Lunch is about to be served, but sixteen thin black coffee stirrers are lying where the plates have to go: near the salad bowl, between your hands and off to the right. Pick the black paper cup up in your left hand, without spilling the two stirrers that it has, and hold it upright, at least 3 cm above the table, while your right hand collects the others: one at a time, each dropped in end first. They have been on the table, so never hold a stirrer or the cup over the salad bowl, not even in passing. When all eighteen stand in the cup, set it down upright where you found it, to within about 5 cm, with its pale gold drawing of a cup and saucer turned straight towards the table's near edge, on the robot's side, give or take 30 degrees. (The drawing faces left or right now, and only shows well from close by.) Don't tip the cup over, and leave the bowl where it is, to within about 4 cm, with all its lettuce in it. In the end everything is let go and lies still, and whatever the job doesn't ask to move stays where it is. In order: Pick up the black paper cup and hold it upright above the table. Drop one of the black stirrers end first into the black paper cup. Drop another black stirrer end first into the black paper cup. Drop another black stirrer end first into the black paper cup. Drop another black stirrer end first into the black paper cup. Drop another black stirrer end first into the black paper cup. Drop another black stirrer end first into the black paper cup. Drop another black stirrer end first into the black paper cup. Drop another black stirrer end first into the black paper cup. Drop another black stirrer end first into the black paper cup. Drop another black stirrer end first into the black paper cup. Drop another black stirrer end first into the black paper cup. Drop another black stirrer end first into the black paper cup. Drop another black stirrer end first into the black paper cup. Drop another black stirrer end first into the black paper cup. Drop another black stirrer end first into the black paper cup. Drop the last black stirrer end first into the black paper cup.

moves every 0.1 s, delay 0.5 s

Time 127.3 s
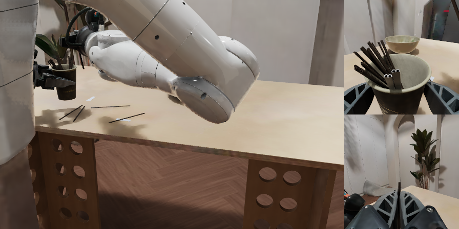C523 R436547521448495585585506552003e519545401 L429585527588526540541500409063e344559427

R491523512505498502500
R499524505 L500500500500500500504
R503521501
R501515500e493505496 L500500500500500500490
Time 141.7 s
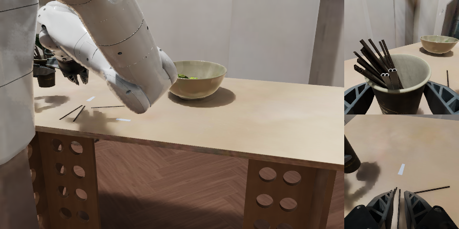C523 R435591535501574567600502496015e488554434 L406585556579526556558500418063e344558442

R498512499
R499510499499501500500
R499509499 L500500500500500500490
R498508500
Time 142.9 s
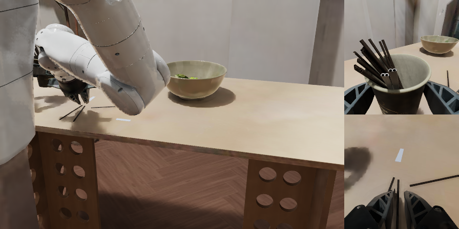C523 R435606534505577564600500493015e485555434 L406585557579526556558500418063e344558442

hold
L500500500500500500490
hold
R499506500 L500500500500500500504
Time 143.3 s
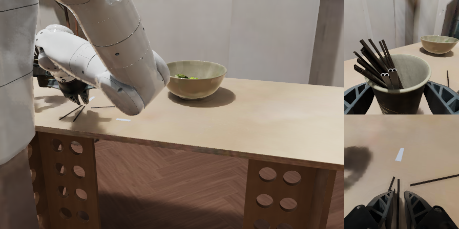C523 R435606534504577564600500493015e485555434 L406585557579526556558500418063e344558442

R499512500
R500513499
R501510499 L500500500500500500490
R500505499500501500490
R500504498499501499490 L500500500500500500504
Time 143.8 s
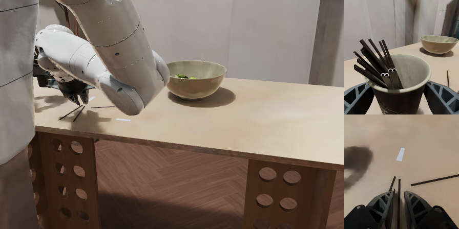C523 R435606534504577564600500493015e485555434 L406585557579526556558500418063e344558442

R502504498
R503504498
R503504498
R503504498
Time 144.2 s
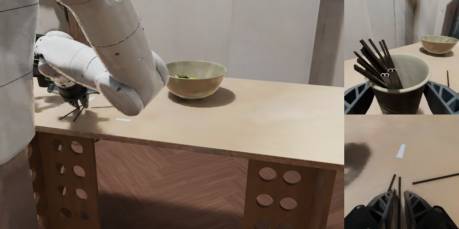C523 R434610535504576565600501493012e484555434 L406585557579526556558500418063e344558442

R502493498 L500500500500500500490
R502483498 L500500500500500500504
R491465506509500500500
R481452513517500500500
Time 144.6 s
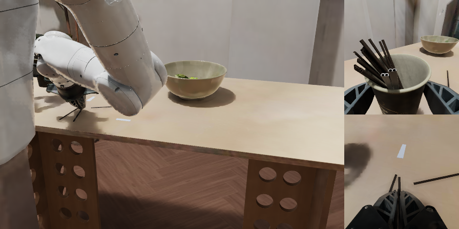C523 R434610535505576564600500492003e484555434 L406585557579526556558500418063e344558442

R484470507511499500500 L500500500500500500490
R492489502504499501500
R499496501 L500500500500500500504
R500497501
R499498501
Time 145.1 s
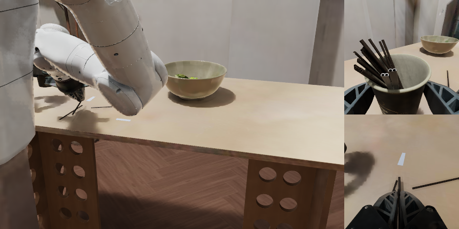C523 R433601536506572569600499492003e484555434 L406585557579526556558500418063e344558442

R499498501e497502498
R499498501 L500500500500500500490
hold
L500500500500500500504
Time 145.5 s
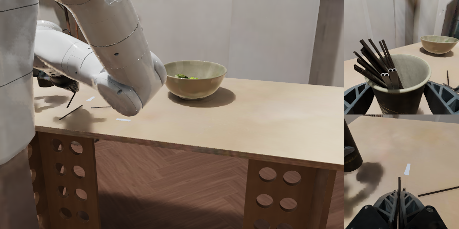C523 R430596537505567574600500493003e483555434 L406585557579526556558500418063e344558442

hold
R490480503507496502500
R480462505514492504500
R477455504517490504500
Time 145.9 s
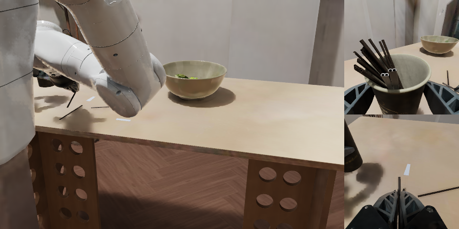C523 R430596537505567574600500493003e483555433 L406585557579526556558500418063e344558442

R478456504517489503500 L500500500500500500490
R478457505516489503500
R479457505516490504500e509498499 L500500500500500500504
R479457507517490504500e506498500
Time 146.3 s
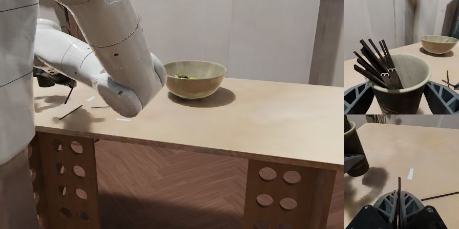C523 R426591538501562578600503497003e484555433 L406585557579526556558500418063e344558442

R479460508517490504500
R480463513517491504500
R481465516516491504500
R482470522516490503500
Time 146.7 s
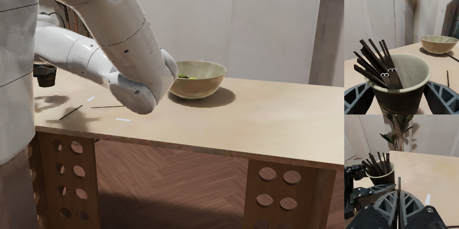C523 R416572540484541590599508514003e489553433 L406585557579526556558500418063e344558442

R483472527516490503500
R488481531514493502500
R489486533512494502500
R492500531511494502500 L500500500500500500490
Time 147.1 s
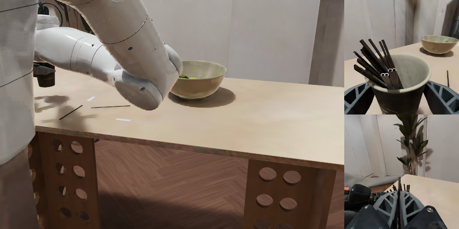C523 R406555544469516594595510530003e491551435 L406585557579526556558500418063e344558442

R496509529510494502500
R502523517505497500500 L500500500500500500504
R505525507e488506497
R503524501e491508494
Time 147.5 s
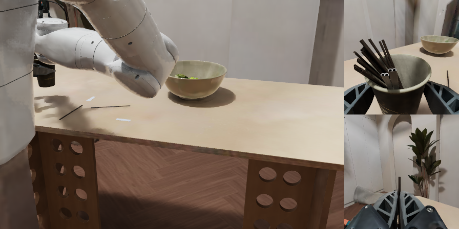C523 R400545554456494590589507544003e489548441 L406585557579526556558500418063e344558442

R503517500
R502513499
R502511499
R502512500
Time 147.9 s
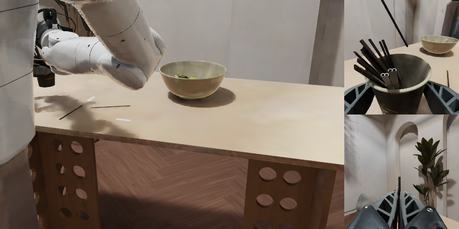C523 R399548563450482585586503551003e483546446 L406585557579526556558500418063e344558442

R501511499
R501510499
R500509499
R500503499500500500513
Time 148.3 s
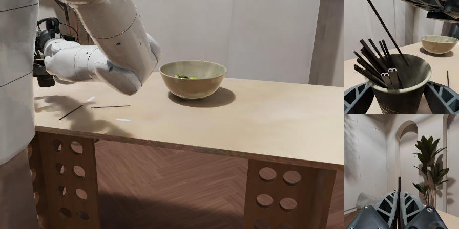C523 R400554563451483585586504551003e481548444 L406585557579526556558500418063e344558442

R499497499500500500513 L500500500500500500490
R499496499500500500508 L500500500500500500504
hold
R503501501
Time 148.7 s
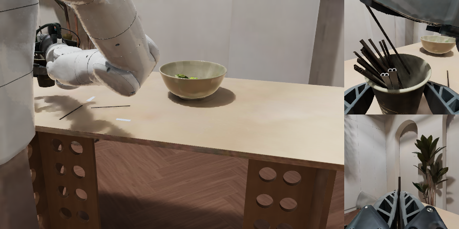C523 R401557563451483585586504551003e480548444 L406585557579526556558500418063e344558442

R503502501
R503501501
R502501501 L500500500500500500490
hold
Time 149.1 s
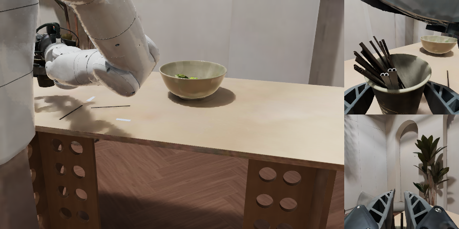C523 R400557563450482585586504551015e480549444 L406585557579526556558500418063e344558442

L500500500500500500504
hold
hold
R509497492493503498500
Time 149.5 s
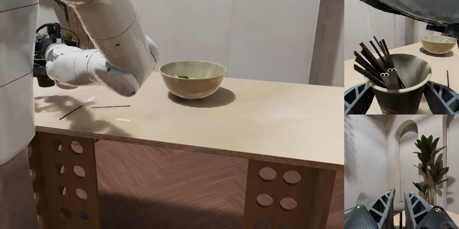C523 R400557563451483585586504551015e480549444 L406585557579526556558500418063e344558442

R519495484486507496500
R523492479485508496500
R522497479485507496500
R519503480485507497500
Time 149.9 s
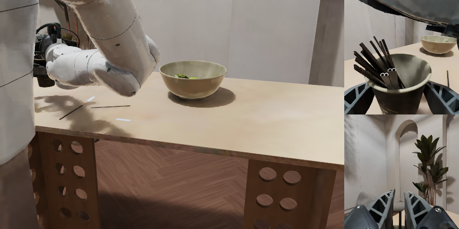C523 R401557563451483585586504551015e481549443 L406585557579526556558500418063e344558442

R518509482485508497500
R515515484484508496500
R514518485484507496500
R512520486485507497500e489509493 L500500500500500500490
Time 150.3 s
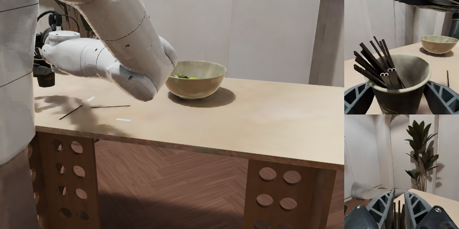C523 R408557558459503591591507540015e489550439 L406585557579526556558500418063e344558442

R511522486485508497500e484510493 L500500500500500500504
R509525485484508497500
R508525486484507497500
R509525487484508497500
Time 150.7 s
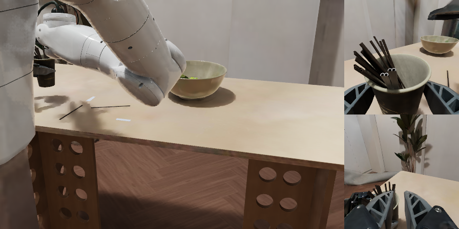C523 R416562551472527592596509527015e492551435 L406585557579526556558500418063e344558442

R510526488484508497500
R507527488485507498500
R507529489486507498500
R505531490489505498500
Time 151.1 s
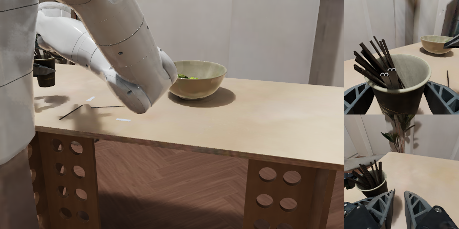C523 R422572546485549586599507513015e487554434 L406585557579526556558500418063e344558442

R503532492491504498500 L500500500500500500490
R503531494493503498500
R500526496495502500500e502498504 L500500500500500500504
R499522497497501500500e505497504
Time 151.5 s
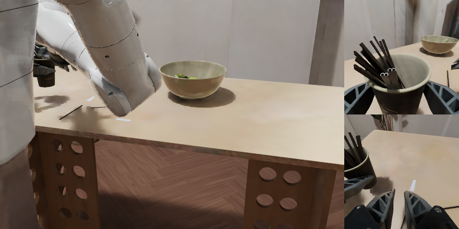C523 R428583541497567574600504500015e480556434 L406585557579526556558500418063e344558442

R502511499
R500509499
R499510500
R500512499
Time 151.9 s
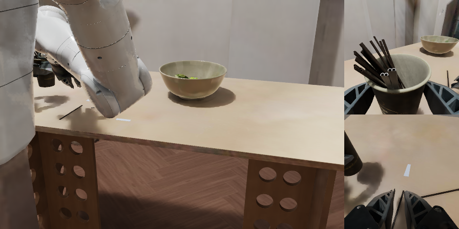C523 R430595538503575566600501494015e476556434 L406585557579526556558500418063e344558442

R500510499
R499509499
R499509498
R499509498
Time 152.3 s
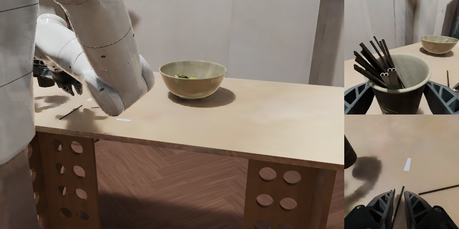C523 R430600538504576565600500493015e477556435 L406585557579526556558500418063e344558442

R499508498
R499505499
R499503499
R498502499
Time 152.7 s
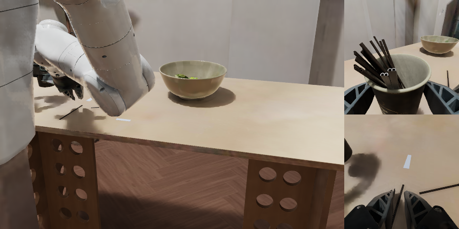C523 R430603538504576565600500493015e477556434 L406585557579526556558500418063e344558442

R498501499
R498501499
hold
hold
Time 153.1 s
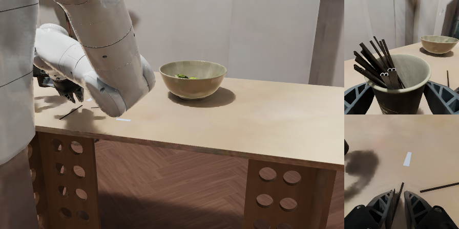C523 R430606538504576565600500493015e477556434 L406585557579526556558500418063e344558442

hold
R500506500499501500500
R500513500
R499512500
R499509499
R499504500500501500490
R499504498499501500490
R501504498
R502504498
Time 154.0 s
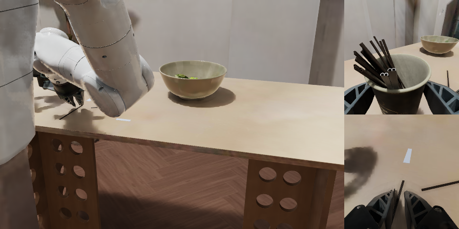C523 R430609538505577564600500492015e477556434 L406585557579526556558500418063e344558442

R502504498
R502504498
R502494498
R502484498
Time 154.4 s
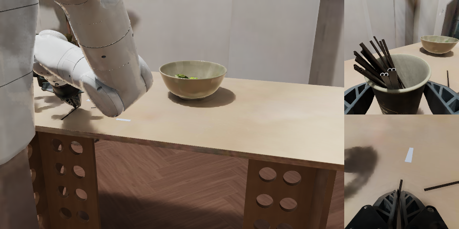C523 R429610538505576564600501492004e476556434 L406585557579526556558500418063e344558442

R491466505508500499500
R481454512517500499500
R483471506511499500500
R493492500
hold
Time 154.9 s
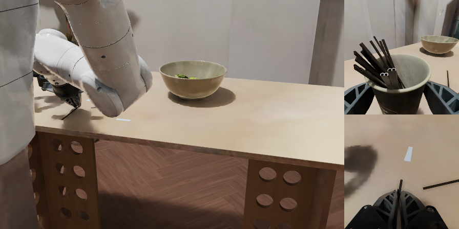C523 R430608537505577563600500492004e476556434 L406585557579526556558500418063e344558442

hold
R497484503507495501500
R494468507513491503500
R495461508516489503500
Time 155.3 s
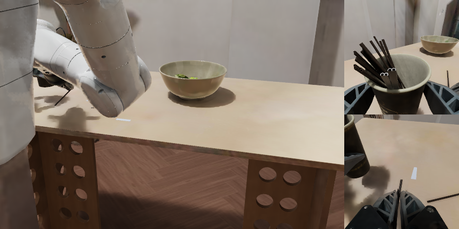C523 R425596540505567574600501492004e476556434 L406585557579526556558500418063e344558442

R496461508516488503500
R495462507516488503500
R496461508516489503500
R494462508516489503500
R494462509516489503500e518494498
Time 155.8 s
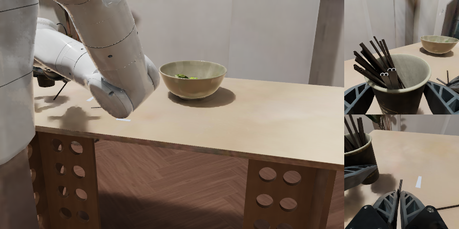C523 R422588542497558581600504501004e481556433 L406585557579526556558500418063e344558442

R493464510515488503500e514494499 L500500500500500500490
R492465511515489504500 L500500500500500500504
R492467514516489504500
R489470515516489503500
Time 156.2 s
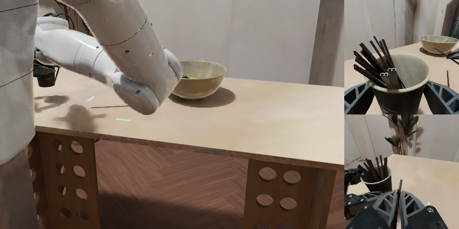C523 R419572545479537590598508520004e492553432 L406585557579526556558500418063e344558442

R486474517515489502500
R481475518515489503500
R478478521515490503500
R476482522514490503500
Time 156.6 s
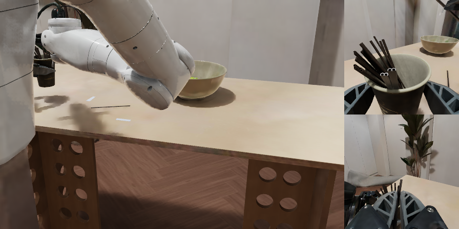C523 R414557548461514591592507538004e497550433 L406585557579526556558500418063e344558442

R477495518513490503500
R479506515513491503500
R488520507506495501500
R495523500
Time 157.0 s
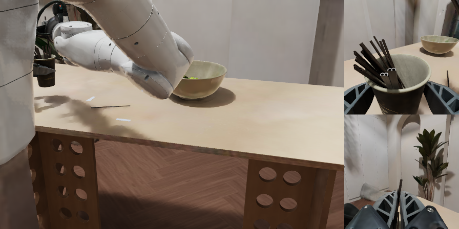C523 R407546555446492584584501554004e495547438 L406585557579526556558500418063e344558442

R499520496
R499515497
R499511498e493505496
R499510497
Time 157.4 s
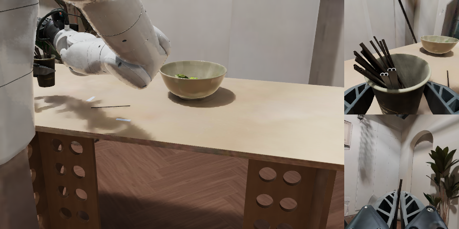C523 R399545561437474573576494564004e485545446 L406585557579526556558500418063e344558442

R500510498
R500508499
R500507499
R499506499
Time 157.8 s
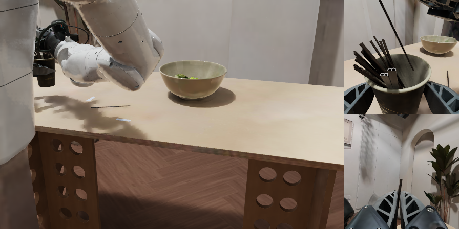C523 R399552560436475573576493565004e482546446 L406585557579526556558500418063e344558442

R499500499500500500512
R498494499501500500512
R500495500501500500508
hold
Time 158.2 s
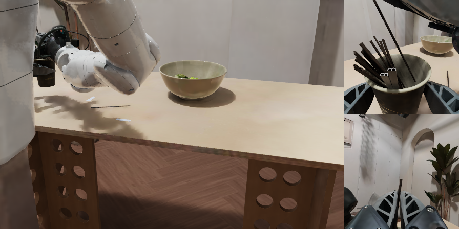C523 R399556559436475573576494565003e480548445 L405585557579526556558500418063e344558442

hold
hold
hold
hold
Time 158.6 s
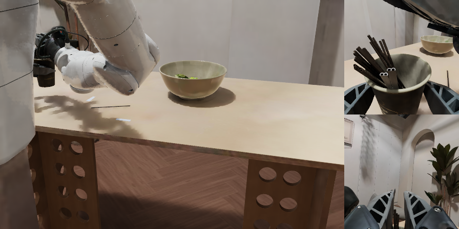C523 R399556559436474573576493565015e480548444 L405585557579526556558500418063e344558442

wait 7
L500500500500500500490
R511497495495498494500 L500500500500500500504
R521494490491495488500
R529493489492495485500
R528499490492495485500
R525506490491494485500
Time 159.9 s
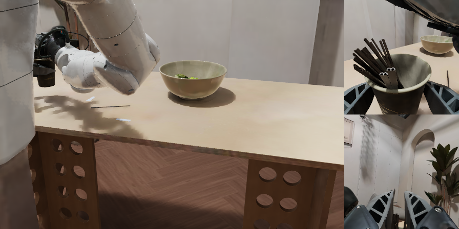C523 R399555559436474572576493565015e482548444 L405585557579526556558500418063e344558442

R523512491491494485500
R522515492491495485500
R521517492491495485500
R520518492491495485500
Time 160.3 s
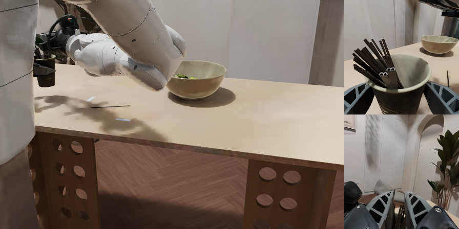C523 R406555556429495570571490570015e495544442 L405585557579526556558500418063e344558442

R520519493491495485500
R519520493491494485500
R520521494491495485500
R521522494491495485500e500487509
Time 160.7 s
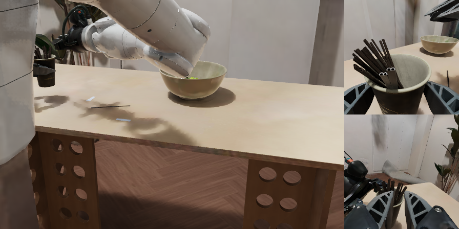C523 R415562551425520563562487578015e506537442 L405585557579526556558500418063e344558442

R520522494491494484500
R518522494490495485500
R516521494491495485500
R517522494491494485500
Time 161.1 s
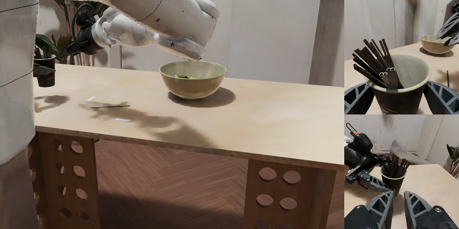C523 R423571548427544552552487584015e510530444 L405585557579526556558500418063e344558442

R517522494491494485500
R518523495491495485500
R517525494491495485500
R509515497495497491500
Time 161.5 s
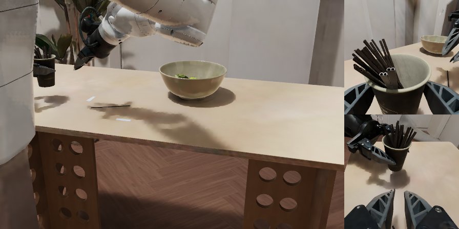C523 R432581544436566539543489590015e509524449 L405585557579526556558500418063e344558442

R505513498496497493500
R508517496495497492500
R507518497495497492500
R503510499497498496500
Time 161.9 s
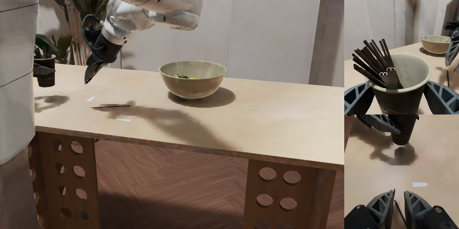C523 R439591541449583523534494594015e505518455 L405585557579526556558500418063e344558442

R501508499499499498500
R501510499499499498500
R501512498
R499510498499499498500
